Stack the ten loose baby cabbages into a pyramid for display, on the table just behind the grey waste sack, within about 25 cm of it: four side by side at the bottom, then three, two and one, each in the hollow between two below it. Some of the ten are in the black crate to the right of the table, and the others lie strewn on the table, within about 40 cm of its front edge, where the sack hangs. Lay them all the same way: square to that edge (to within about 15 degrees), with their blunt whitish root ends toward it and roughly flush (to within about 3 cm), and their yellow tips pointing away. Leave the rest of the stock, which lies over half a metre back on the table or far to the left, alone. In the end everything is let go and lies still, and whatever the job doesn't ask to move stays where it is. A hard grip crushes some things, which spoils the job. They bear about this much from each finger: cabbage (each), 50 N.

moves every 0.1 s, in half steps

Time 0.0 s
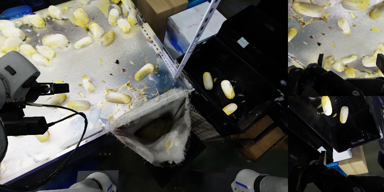C567 R636609313497587549400500494088e627567162 L426613305498589546400500496087e444566158

R496522514498500500500 L516514514498506500500
R495542528494500499500 L531526528494510499500
R491560539494502499500 L543536542492512499500
R491556541494502499500 L541534543492512501500
R491556537494500499500 L541532541494514501500
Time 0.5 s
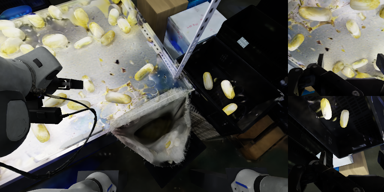C567 R635621320498589545400500495088e627558171 L434620313502592540400500506087e440558167

R491556539494500501500 L541534539494514499500
R491558539494502501500 L541536541494514499500
R491556539494502499500 L541534541492514499500
R491554539492500499500 L543534542492514501500
R491554539492500499500 L541532541494514501500
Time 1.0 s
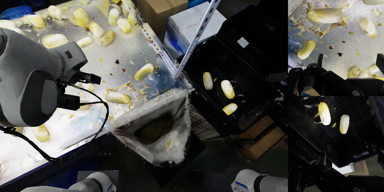C567 R633637329499592539400500495088e628547190 L445630323506594533402500519087e436548184

R491556541494502501500 L541534541494512501500
R491556539494502501500 L541536539494512499500
R491558539494500499500 L543534542494514501500
R491554541494500499500 L541534541494514501500
R489556541494502501500 L541534541492514501500
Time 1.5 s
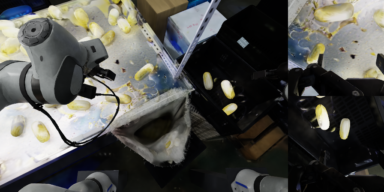C567 R631652339499594533400500496088e628541212 L456640333508596526405500531087e437541203

R491556539494502501500 L541534541492514501500
R491556539494500499500 L541534541494512501500
R491558539494500499500 L541534541494512503500
R489558541492502501500 L541536541494514503500
R491556541492502501500 L543534542494514503500
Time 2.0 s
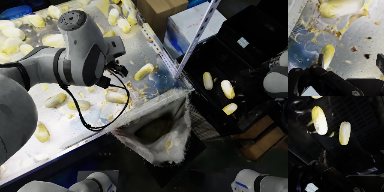C567 R629667349499596526400500497088e627541235 L467650343508598519410499543087e442540223

R491556541494500499500 L541534541494514501500
R491556539494500499500 L541534539494514501500
R491558537494502501500 L541536541494514503500
R491556541494502501500 L543534542492512503500
R489558541494500501500 L543532542492512503500
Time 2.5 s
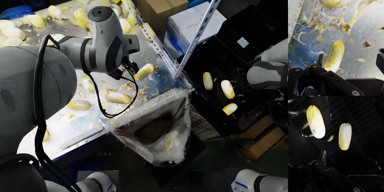C567 R627682358499598520400500498088e625547255 L478659353507599511416500554087e449543241

R489558539494500499500 L541534541494514503500
R491558541494500499500 L541536539493514505500
R493556539492502499500 L541536539493514505500
R493558539492502501500 L539532541493514505500
R491556539492500501500 L539534541493512505500
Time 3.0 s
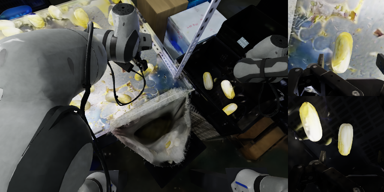C567 R625698368500599514400500499088e624557272 L489669363504600505424500565087e457551257

R489558539494500501500 L540534539495512505500
R491558539494500501500 L541534541495514505500
R491558539492502501500 L540534539493514505500
R491556539492502501500 L539534541493514505500
R491556541492500499500 L525520527498508504500
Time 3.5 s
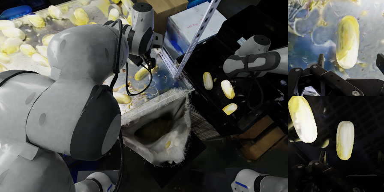C567 R623713378500600508400500499088e623570286 L499678373500600500432500573087e463561270

R489558539494500499500 L507504509
R493534523 L494494497
R498528520496502500500 L496496498
R498528520494502501500
R495538528
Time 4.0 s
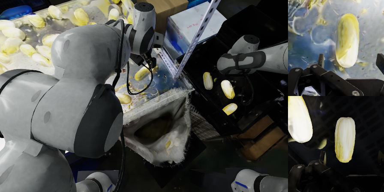C567 R622723384500600504400500500088e622580293 L499678373500600500432500574087e463562271

R496526518
R497514510498500500500
R495512509
R495520511496500500500
R497520510
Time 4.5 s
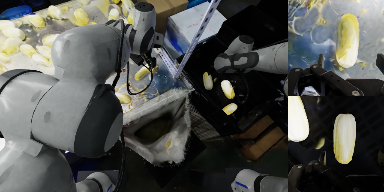C567 R621728387500600502400500500088e621587296 L499678373500600500432500574087e463562271

R499512510
R499510510
R499514508498500500500
R499516508
R499508506
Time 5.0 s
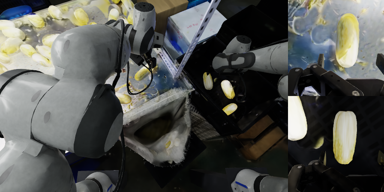C567 R621731389500600501400500500088e621591298 L499678373500600500432500574087e464562271

hold
hold
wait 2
R501522504 L500522504
R505546511 L499546510
R504564515498502500500 L498562514
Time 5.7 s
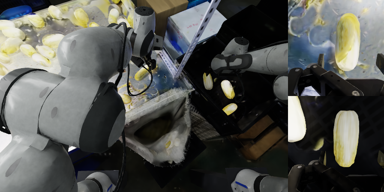C567 R621737390500600500400500500088e621596300 L499685374500600500432500574087e464565273

R504564515 L499560512500498500500
R501556510 L499552506
R499558506 L500554502
R498556504 L502554502
R498552504 L502548502
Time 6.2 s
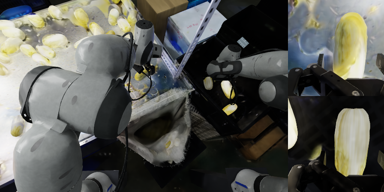C567 R622752391500600499400500501088e622609303 L499700375499600500432499573087e466572279

R500536504 L502534502
R499528506 L500524500
R498514504502500502460 L500512500500500498460
R498508502502500502460 L500506500500500498460
R498502502500500500460 L500502500498500500460
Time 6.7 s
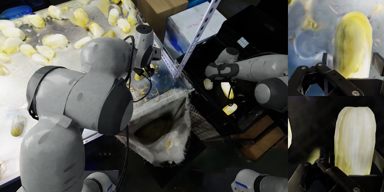C567 R622757392500600500400500501070e622614304 L499704375500600500432500573072e467575281

R498502500500500500460 L500500498498500500460
R498502500500500500460 L500500500500500500460
R500504500500500500460 L500500498500500500460
R500492500500500500460 L500490498500500500460
R500482500500500500460 L500478498500500500460
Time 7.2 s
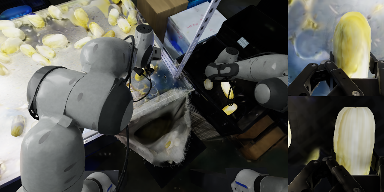C567 R621757392500600500400500501056e622613303 L499704375500600500432500573055e466574280

R500454500 L500452498500500500460
R500432500 L498434498
R500406496 L496410498
R501396494 L496398498
R501436494 L496434498
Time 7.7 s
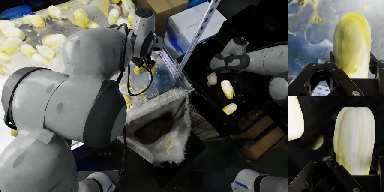C567 R621737392499600500400499501056e622599301 L499684375500600500432500573055e464566275

R501482494 L498482498
R500514498 L500514500
R500504502 L500504502
R500490504 L500490502
R500492500
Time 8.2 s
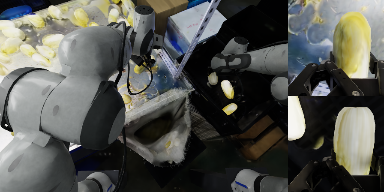C567 R621737392499600500400499501056e622597300 L499683375500600500432500573055e464565274

L498506500
hold
hold
hold
hold
L499498492500516500490
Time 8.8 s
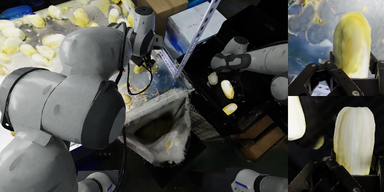C567 R621737392500600500400500501056e622597300 L499684375499600500434500575055e464565274

L496498481500532500490
L493498475500538498490
L491500477500538498490
L493500479500536500490
L496500479500536500490
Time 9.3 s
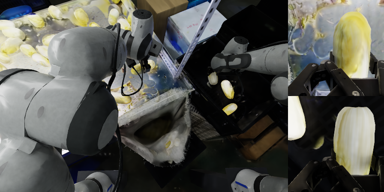C567 R621736392500600500400500501056e622597300 L497683370499600500463500593055e461562271

L497498477500538500490
L493500477500538498490
L493500477500536498490
L493500477500536500490
R492482487500498500490 L493498477500538500490
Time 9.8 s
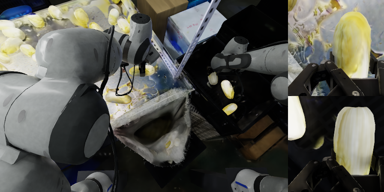C567 R621736391500600500400500501056e622595299 L495683364499600500498500600055e458559268

R481462473500496500490 L495498479500538500490
R474446463500494500490 L493500479498536498490
R475446461 L495500477498536500490
R476452463502496500490 L495500477500538498490
R476452463502494500490 L495498477502538498490
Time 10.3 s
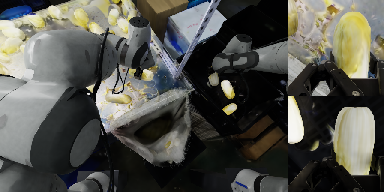C567 R615723382500600500400500496056e619581293 L494683359500600500534500594055e456556265

R474450463500494500490 L493500477500536498490
R474448463500494502490 L493500477500536500490
R474448463 L495498479500538500490
R475448461500496500490 L495498477500538500490
R474450463500494500490 L493498479500536500490
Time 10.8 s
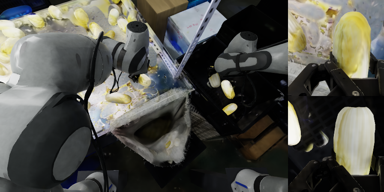C567 R608709373499600501400499491056e618568283 L492682353500600500565500576055e454553262

R474450463 L495500479500536500490
R476450463498496500490 L495502479500538498490
R475450461498494500490 L494502481500538498490
R471452460 L494506483500534498490
R471456458500496500490 L496510481500532500490
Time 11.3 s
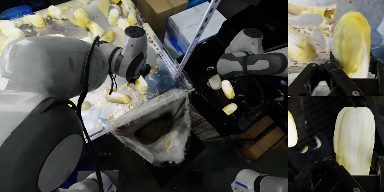C567 R601696363499600500401499486056e617557272 L490683349500600500587500550055e452552260

R469462454500494500490 L498530486500518500490
R466466451500494500490 L497548492
R466474447 L498558498
R464476447500496500490 L500558502
R462480449500494500490 L502550502
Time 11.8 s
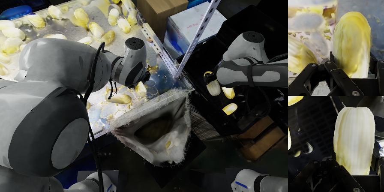C567 R592688349499600499402499481056e616550260 L490695347500600500589500545055e452555265

R462480451 L502550502
R460482451502496500490 L502540502
R458482452502494500490 L500530502
R453488454 L500512502
R451492458500496500490 L500504502
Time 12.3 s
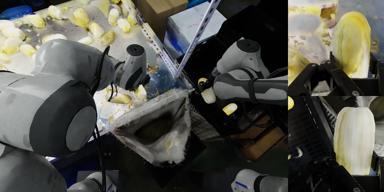C567 R580684336499600500403499477056e615545251 L490703347500600500589500545055e453559270

R446496461500494500490 L502500502500500500514
R442496467500494500490 L500500500500500500508
R439498470 L500502500500500500508
R439498474500496500490
R438498482 L500484498
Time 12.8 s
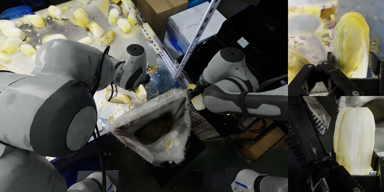C567 R565684327499600500404499472056e612545248 L490703347500600500589500545063e453559269

R435498488500496500490 L500468500
R432500494500494500490 L499444496
R430502495500494500490 L495434491
R431500504 L484446486498486500500
R431500508498496498490 L476462481498472500500
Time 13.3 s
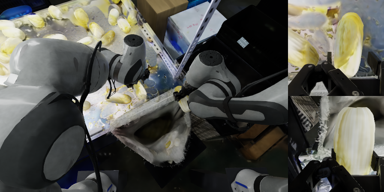C567 R547684325499600500405499467056e607547251 L488689346500600500585500552063e451553261

R432500516498494498490 L469478476498466500525
R431500518 L467480474500466500525
R435500524500496500490 L461480473500464500523
R434500528500494500490 L463482473500464498514
R437500535 L463486473500464498505
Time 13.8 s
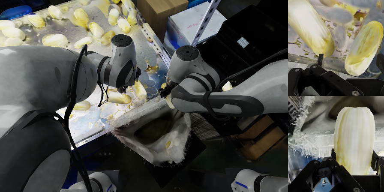C567 R530684330499600500407499463056e600553259 L479684340500600500563500578088e450548252

R439500537498496500490 L463486473500464500500
R443498541500494500490 L461488473500464500500
R444498545500494500490 L461486473500464500500
R447500550498494500490 L459488473500466500500
R451502554 L463486473500464500500
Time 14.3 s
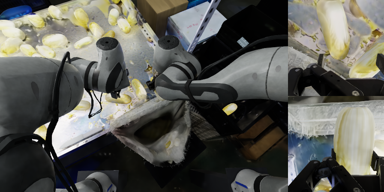C567 R516683341499600500409499459056e593561267 L468681334500600500532500595087e448544244

R457500553500496500490 L467488476500466500500
R466500544 L470490478500474500500
R474498533500496498490 L478494481500480500500
R485500520 L487498488500488500500
R488500519 L497498496
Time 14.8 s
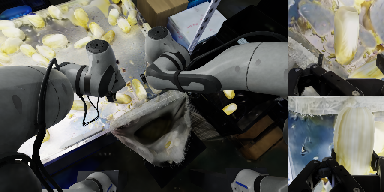C567 R510683350500600500410500456056e588569273 L463679330500600500513500599087e447542239

R488500519
R485500520498498500490
R488502517
R490500515
R490498515
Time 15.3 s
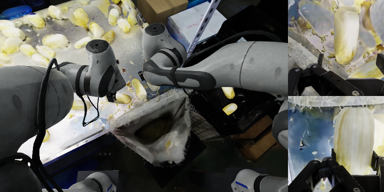C567 R507683354500600500410500455056e586573275 L463679330500600500513500599087e447542239

R490500515500498500490
R488502513
R493502507
R498500504
hold
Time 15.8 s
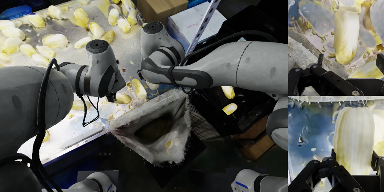C567 R506683355500600500411500455056e585575276 L463679330500600500513500599087e447542238

hold
hold
hold
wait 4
L498522504
L495544507
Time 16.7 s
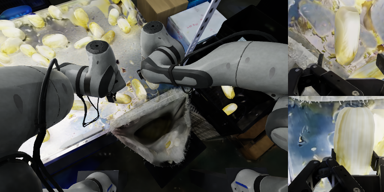C567 R506683356500600500411500455056e585576276 L463681330500600500513500599087e447543240

R500524502 L493562511
R498548502 L493562511
R498566504 L497556508
R499564506 L499556506500498500500
R500550504 L499554506
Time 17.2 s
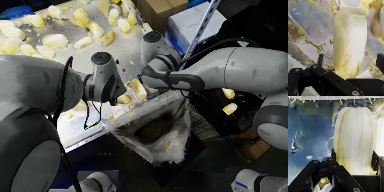C567 R506697356500600499411499455056e583581279 L462697331500600499513501599087e446548253

R500544504 L499548506
R500532502 L500536504
R500524502 L500528504
R500510502 L500514504502500500460
R500504502 L500508504502500500460
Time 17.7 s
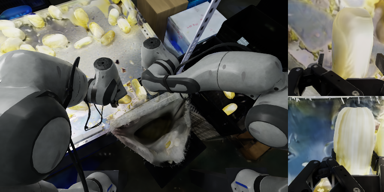C567 R506703356500600499411499454056e582584281 L462704331501600500512500599081e446551259

R500500502502500500514 L500502502500500502460
R500500502502500500508 L500502500500500502460
R500500502500500500508 L500502502500500502460
L500504502500500500460
R500490500 L500492502500500500460
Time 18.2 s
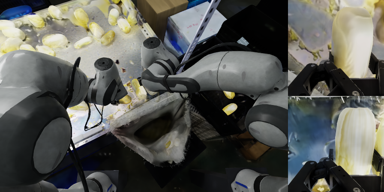C567 R505703356500600500411499454063e582584280 L462704331500600500512500599057e446551258

R500480500 L500482502500500500460
R502454498 L500454500
R502436496 L500434498
R501414494 L500410496
R500402496 L500398496
